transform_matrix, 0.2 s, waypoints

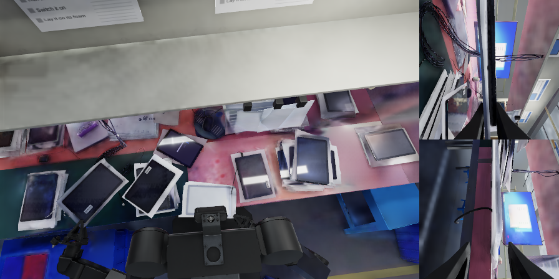R 101 -128 -2, 62 79 -2, 2 2 100, 41. L 129 589 200, 98 -22 -1, 1 1 100, 12. Camera 65 -3 1262, 37 -2 -93, -8 -100 -1
right matrix: -0.788 0.016 0.615 0.101 0.615 0.019 0.788 -0.128 0.001 1.000 -0.024 -0.002; gripper: 0.041
left matrix: 0.216 0.011 0.976 0.129 0.976 0.006 -0.216 0.589 -0.008 1.000 -0.009 0.200; gripper: 0.012

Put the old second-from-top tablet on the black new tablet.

right matrix: -0.798 -0.003 0.603 0.114 0.603 -0.003 0.798 -0.107 -0.001 1.000 0.004 0.003; gripper: 0.042
left matrix: 0.217 0.011 0.976 0.129 0.976 0.005 -0.217 0.589 -0.007 1.000 -0.010 0.200; gripper: 0.000
